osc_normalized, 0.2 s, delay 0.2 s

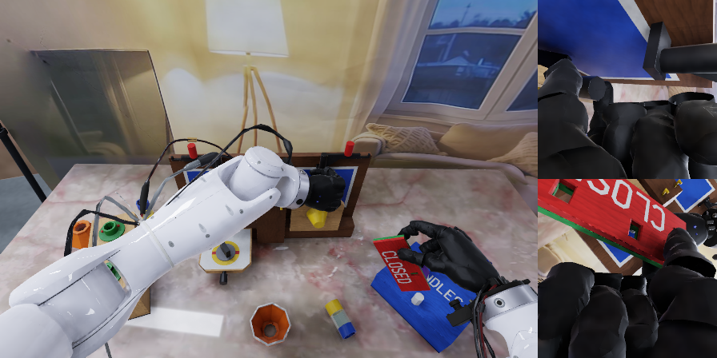R 388 -241 273, 27 96 -12, -96 28 7, 7, tips -7 -140 174, -8 -161 176, -18 -134 104, -4 -136 98, 14 -135 95. L 567 -119 204, 50 3 -87, 6 -100 0, 21, tips 13 138 193, 12 170 181, 1 131 108, 14 131 99, 30 132 94. Camera 84 -9 723, 71 2 -70, 3 -100 0

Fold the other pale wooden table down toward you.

[0.000, 0.000, 0.000, 0.000, 0.000, 0.000, 1.00, 0.000, 0.000, 0.000, 0.000, 0.000, 0.000, 0.000, 0.000, 0.000, 0.000, 0.000, 0.000, 0.000, 0.000, 0.000, -0.043, -0.001, -0.010, 0.000, 0.000, 0.000, 0.82, 0.000, 0.000, 0.000, 0.000, 0.000, 0.000, 0.000, 0.000, 0.000, 0.000, 0.000, 0.000, 0.000, 0.000, 0.000]
